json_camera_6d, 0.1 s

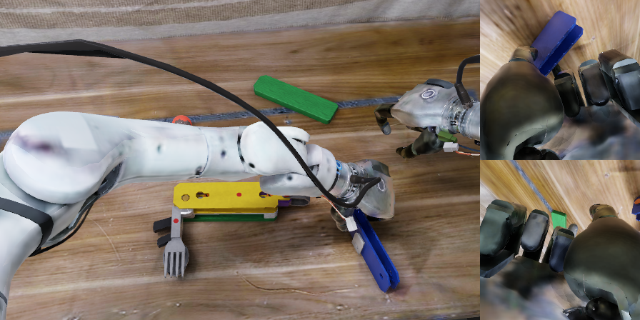R 270 -35 926, -9 40 91, 42 84 -33, 30, tips -11 -139 245, -9 -177 245, 5 -144 145, 30 -140 147, 46 -147 132. L 213 108 946, -7 35 94, 94 -29 18, 30, tips -47 145 234, -45 184 232, -22 150 141, 1 149 140, 15 160 128. Camera 881, 0 -57 -82
{"right": {"position": [0.270, -0.035, 0.926], "rotation": [0.902, -0.353, 0.249, 0.421, 0.844, -0.332], "gripper": 0.030, "thumb": [-0.011, -0.139, 0.245], "index": [-0.009, -0.177, 0.245], "middle": [0.005, -0.144, 0.145], "ring": [0.030, -0.140, 0.147], "little": [0.046, -0.147, 0.132]}, "left": {"position": [0.213, 0.108, 0.946], "rotation": [-0.332, -0.892, 0.307, 0.941, -0.290, 0.177], "gripper": 0.030, "thumb": [-0.047, 0.145, 0.234], "index": [-0.045, 0.184, 0.232], "middle": [-0.022, 0.150, 0.141], "ring": [0.001, 0.149, 0.140], "little": [0.015, 0.160, 0.128]}}

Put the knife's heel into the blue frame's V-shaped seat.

{"right": {"position": [0.270, -0.035, 0.926], "rotation": [0.902, -0.352, 0.248, 0.421, 0.844, -0.333], "gripper": 0.032, "thumb": [-0.011, -0.139, 0.245], "index": [-0.009, -0.176, 0.245], "middle": [0.005, -0.144, 0.145], "ring": [0.030, -0.140, 0.147], "little": [0.046, -0.147, 0.132]}, "left": {"position": [0.214, 0.105, 0.931], "rotation": [-0.335, -0.888, 0.314, 0.940, -0.291, 0.180], "gripper": 0.032, "thumb": [-0.046, 0.145, 0.233], "index": [-0.044, 0.183, 0.232], "middle": [-0.022, 0.150, 0.141], "ring": [0.001, 0.149, 0.140], "little": [0.015, 0.160, 0.128]}}
